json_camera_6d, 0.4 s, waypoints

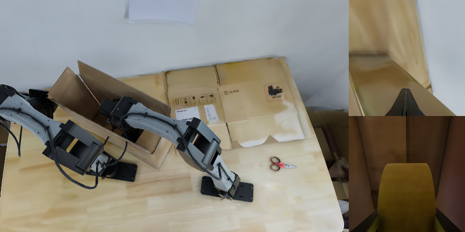R -131 79 907, 6 39 92, 47 -83 32, 45. L -418 -50 836, 19 -20 96, 11 -97 -23, 0. Camera 970, 0 -36 -93
{"right": {"position": [-0.131, 0.079, 0.907], "rotation": [-0.884, -0.410, 0.226, 0.465, -0.825, 0.320], "gripper": 0.045}, "left": {"position": [-0.418, -0.050, 0.836], "rotation": [-0.975, -0.146, 0.166, 0.106, -0.968, -0.228], "gripper": 0.000}}

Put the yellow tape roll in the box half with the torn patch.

{"right": {"position": [-0.131, 0.082, 0.914], "rotation": [-0.884, -0.412, 0.222, 0.465, -0.825, 0.322], "gripper": 0.000}, "left": {"position": [-0.418, -0.050, 0.835], "rotation": [-0.975, -0.145, 0.167, 0.105, -0.968, -0.227], "gripper": 0.000}}
